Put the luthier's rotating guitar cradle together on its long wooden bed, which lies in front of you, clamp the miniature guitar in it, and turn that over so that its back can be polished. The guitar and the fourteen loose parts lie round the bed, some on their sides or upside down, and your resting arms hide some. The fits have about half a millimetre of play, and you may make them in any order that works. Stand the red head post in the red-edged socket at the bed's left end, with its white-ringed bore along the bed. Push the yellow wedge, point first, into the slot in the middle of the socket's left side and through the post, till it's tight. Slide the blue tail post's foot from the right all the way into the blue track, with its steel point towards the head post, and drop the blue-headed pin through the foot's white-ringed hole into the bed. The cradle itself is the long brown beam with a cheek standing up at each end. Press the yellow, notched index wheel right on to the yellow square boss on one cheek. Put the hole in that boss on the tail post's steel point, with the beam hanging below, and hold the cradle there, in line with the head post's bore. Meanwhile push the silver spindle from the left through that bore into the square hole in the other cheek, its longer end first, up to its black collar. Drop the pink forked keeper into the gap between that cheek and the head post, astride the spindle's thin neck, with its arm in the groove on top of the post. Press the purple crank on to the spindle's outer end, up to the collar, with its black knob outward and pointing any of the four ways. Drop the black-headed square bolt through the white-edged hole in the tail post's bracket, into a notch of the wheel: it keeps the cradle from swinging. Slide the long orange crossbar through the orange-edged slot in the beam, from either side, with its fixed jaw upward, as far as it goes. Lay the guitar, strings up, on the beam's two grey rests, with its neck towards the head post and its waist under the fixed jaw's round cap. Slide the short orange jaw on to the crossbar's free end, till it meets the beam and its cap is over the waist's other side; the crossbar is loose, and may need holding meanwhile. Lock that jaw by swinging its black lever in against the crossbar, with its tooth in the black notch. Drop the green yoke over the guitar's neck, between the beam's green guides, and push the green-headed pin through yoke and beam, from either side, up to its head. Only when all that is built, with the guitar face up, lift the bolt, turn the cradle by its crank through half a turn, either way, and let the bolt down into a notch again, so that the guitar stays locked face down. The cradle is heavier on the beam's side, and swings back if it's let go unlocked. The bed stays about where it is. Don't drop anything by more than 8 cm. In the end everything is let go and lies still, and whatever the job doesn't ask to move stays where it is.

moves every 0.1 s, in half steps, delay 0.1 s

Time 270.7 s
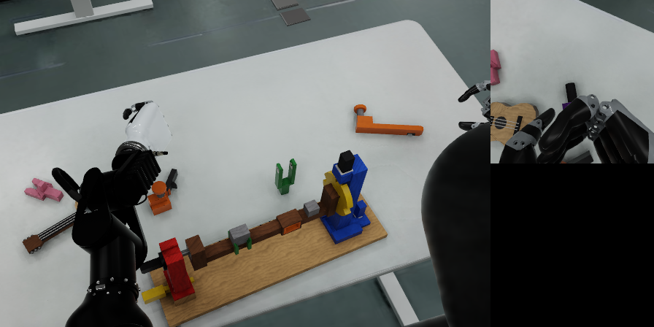C554 R588661396402505518517481597039e650609316 L446696407462587532567502574046e459652298

L497508501
L497508501
L497508503
L497508503
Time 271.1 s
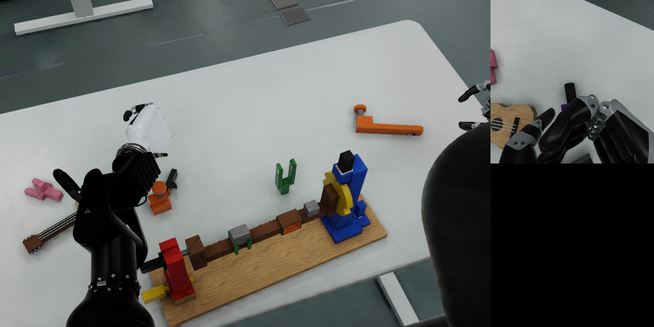C554 R588661396402505518517481597039e650609316 L446698407462587532567502574046e459652299

L497508501
L497510501
L497510501
L499504502
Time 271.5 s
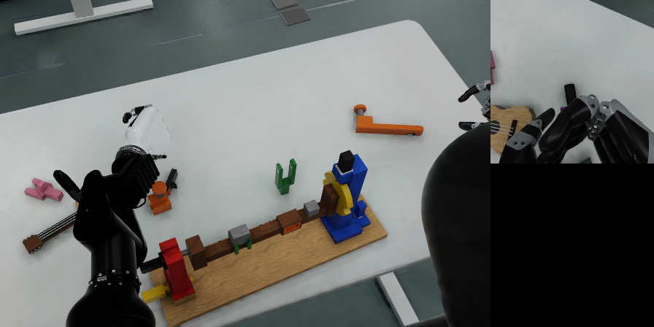C554 R588661396402505518517481597039e650609316 L445700408462587532567502574046e460650300

hold
hold
hold
hold
L500500500499500502460
